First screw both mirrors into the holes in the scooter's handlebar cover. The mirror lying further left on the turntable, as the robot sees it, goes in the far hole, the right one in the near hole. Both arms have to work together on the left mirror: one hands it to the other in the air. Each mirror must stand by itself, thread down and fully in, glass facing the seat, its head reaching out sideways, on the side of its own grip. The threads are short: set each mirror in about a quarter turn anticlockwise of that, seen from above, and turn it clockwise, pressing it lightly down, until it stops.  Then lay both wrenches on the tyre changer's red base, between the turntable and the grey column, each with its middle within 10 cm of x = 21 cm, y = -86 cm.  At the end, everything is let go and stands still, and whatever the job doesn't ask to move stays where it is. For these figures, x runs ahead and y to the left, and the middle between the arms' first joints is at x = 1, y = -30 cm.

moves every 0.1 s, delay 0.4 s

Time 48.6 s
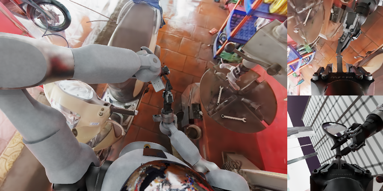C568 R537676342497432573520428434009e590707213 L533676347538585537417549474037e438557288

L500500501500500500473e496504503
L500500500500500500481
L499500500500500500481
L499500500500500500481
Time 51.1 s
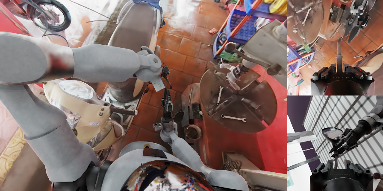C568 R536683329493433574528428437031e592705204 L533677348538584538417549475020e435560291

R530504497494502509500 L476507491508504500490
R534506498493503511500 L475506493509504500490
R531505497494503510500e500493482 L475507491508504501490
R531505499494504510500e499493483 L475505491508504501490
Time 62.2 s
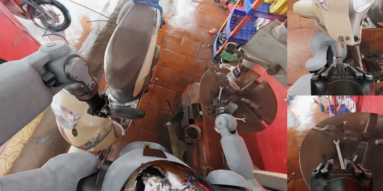C568 R637736334538564567584506447031e619685193 L465653284513597481546511588020e413546224

L497503491500514502490
L498503492499508501490
L499503493498503500490
L499503493
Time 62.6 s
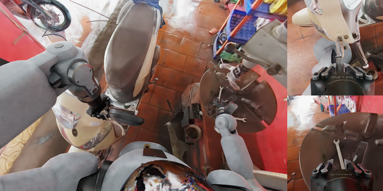C568 R637736334538564567584506447031e619685193 L465653282508598480561511578022e414546225

L499503493e504498500
L499503493e504498500
L500503493
L500503493
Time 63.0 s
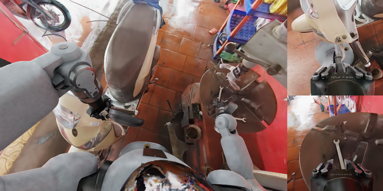C568 R637736334538564567584506447031e619685193 L464653282506598481566510575023e415545225

L499503493
L500503495498495500516
L502502497498489499516
L502502498498488498514
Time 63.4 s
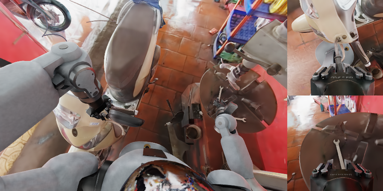C568 R637736334538564567584506447031e619685193 L464653282506598481566510574023e416545224

L501500503499488498505e511496492
L499489504500492499500e512496490
L496477507500495500500
L493460514505498496500
L489450519509499493500
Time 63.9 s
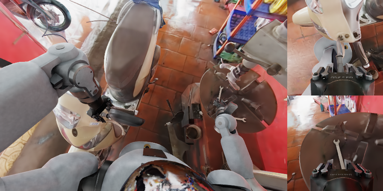C568 R637736334538564567584506447031e619685193 L465653282510597479556511582036e417545223

L493466514507500494500
L498489506503500498500e500502492
Le505498497
hold
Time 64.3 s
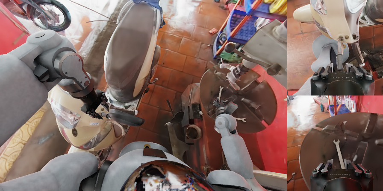C568 R637736334538564567584506447031e619685193 L463643285514597483551508585037e419545218

hold
hold
hold
hold
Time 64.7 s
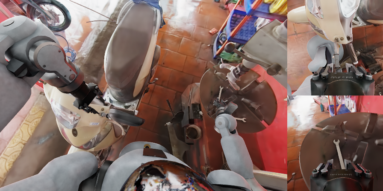C568 R637736334538564567584506447031e619685193 L462637287517598487552502586037e417546214

hold
R501502502
R502503504
R502503504e511492506
R503504504500501501500e514489507
R505504504
R504504504
R503504504
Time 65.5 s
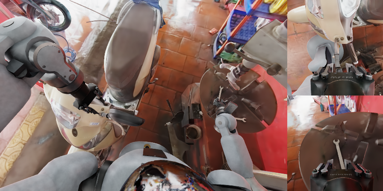C568 R637737335538564567584506447031e620685194 L462637287518598487552502586037e417547214

R503504504e509493506
R503503504e510491505
R505503503
R504504504
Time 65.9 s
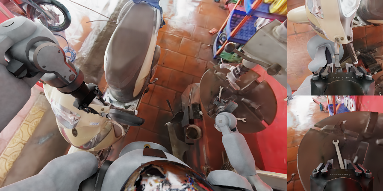C568 R639738337538565566584507446031e623682197 L462637287518598487552502586037e417547214

R503504504
R503504504
R503505504e505496505
R503504504e506495505
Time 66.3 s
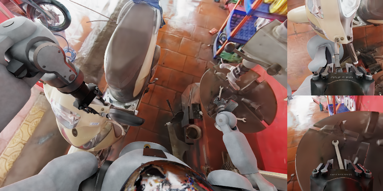C568 R640740338538565566584507446031e626680199 L462637287518598487552502586037e417546214

R503504504
R502504505
R502504504
R502504504
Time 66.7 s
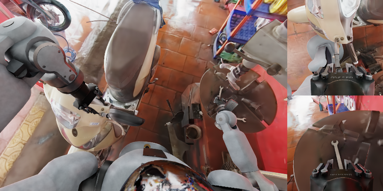C568 R642741340538564566584507446031e626680200 L462637287518598487552502586037e417546214

R502505505
R501504504
R500504504
R501505504
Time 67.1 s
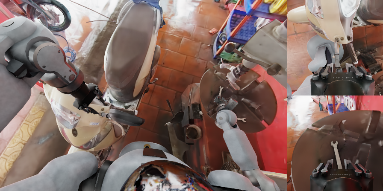C568 R643743341538564566584506446031e627680202 L462637287518598487552502586037e417546214

R501505505e503499505
R501504504e503498505
R502503504
R502504504
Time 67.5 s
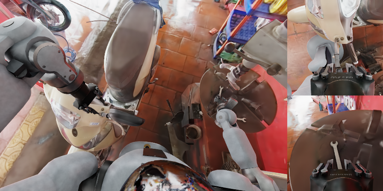C568 R644744343538564566584507446031e627681203 L462637287518598487552502586037e417546214

R502504503
R500505503
R499506501499500501468
R498506499499500501468
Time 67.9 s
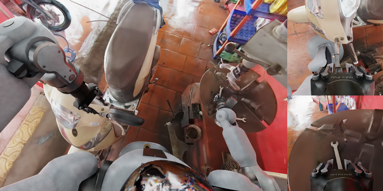C568 R645745344538564567584507446031e627681205 L462637287518598487552502586037e417546214

R497506499499500501479
R497505499500500501489
R497505498500499501490
R497505498499499501490
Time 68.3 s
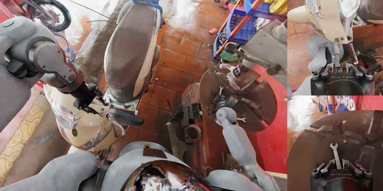C568 R646745346538564567584507446011e627681206 L462637287518598487552502586037e417546214

R497505497
R500500500500500500490
hold
hold
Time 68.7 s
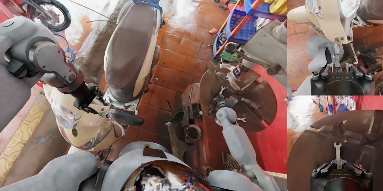C568 R646745346538564567584507446011e627681206 L462637287518598487552502586037e417546214

hold
R500492500
R500484500
R496471489502505499490
R493460478504510498490
R485467472505511499490
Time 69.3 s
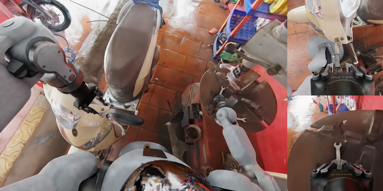C568 R645745346538564567584507446011e627681206 L462637287518598487552502586037e417547214

R484476472505511499490
R485484473504510499490
R487484472505511499490
R488484470505512499490
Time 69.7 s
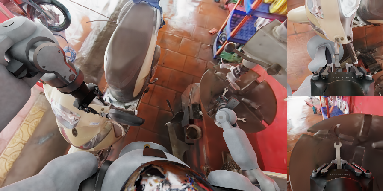C568 R645736339545563563578507438011e626680202 L462637287518598487552502586037e417547214

R487487471504511499490
R489488470504511499490e476513482
R491491467504511499490e472514480
R492492465503511500490
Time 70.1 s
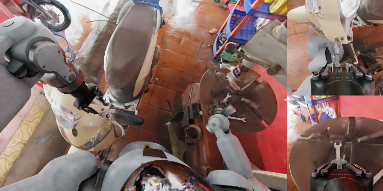C568 R639730324558558557565509424011e620684193 L462637287518598487552502586037e417547214

R495493465502510500490
R498494466502510500490e470508477
R499497464502510500490e463509474
R501501463501509501490
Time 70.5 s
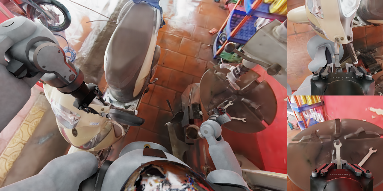C568 R636728312567555550554511416011e612688187 L462637287518598487552502586037e417547214

R504502464500508501490
R507501464500508501490e466499474
R506503464500508501490e457501474
R506507463499509501490
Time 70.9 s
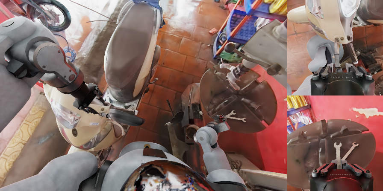C568 R635727297573555541542512410011e600690178 L462637287518598487552502586037e417547214

R506507464499508501490
R506508465499508501490e468494481
R505509465498508501490e465495483
R504511465498508502490
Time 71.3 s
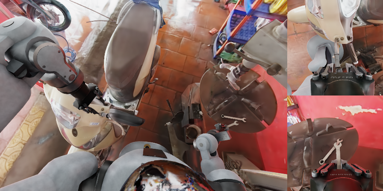C568 R637730283576557532531512406011e589689168 L462637287518598487552502586037e417547214

R505515469499508501490
R505521472499508501490
R506524474498507501490
R508527483498506501490
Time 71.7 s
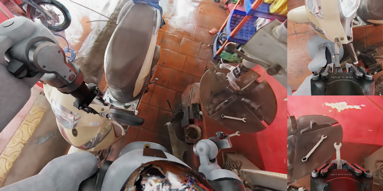C568 R638735268577560522521509403011e578687161 L462637287518598487552502586037e417547214

R509532492499504501490
R510534498500503501490
R510534501500503500490
R511534506
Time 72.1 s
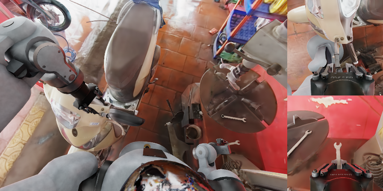C568 R640745256577562512510507401011e574685158 L462637287518598487552502586037e417547214

R510534508500502500490e514512517
R511534509e517511517
R512532512
R511533512
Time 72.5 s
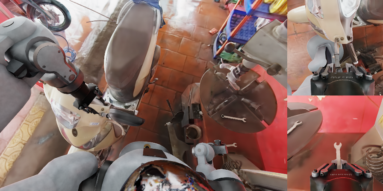C568 R643758256577563509507507400011e573688161 L462637287518598487552502586037e417547214

R511533512500500500490
R511533512501501501490e513511521
R510530511e514509520
R509518508
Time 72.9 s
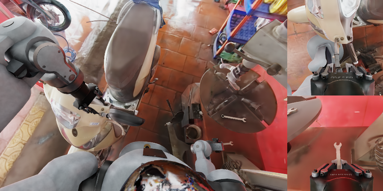C568 R646774260577563508505506400011e578694169 L462637287518598487552502586037e417547214

R508514507
R508513507
R508513507
R506511506e510503510
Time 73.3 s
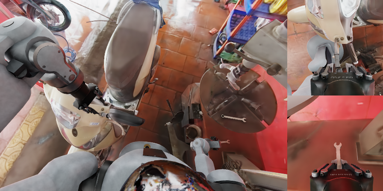C568 R649785263576565508504507400011e580697175 L462637287518598487552502586037e417547214

R505508505e511502509
R506504506
R505502505
R504502505
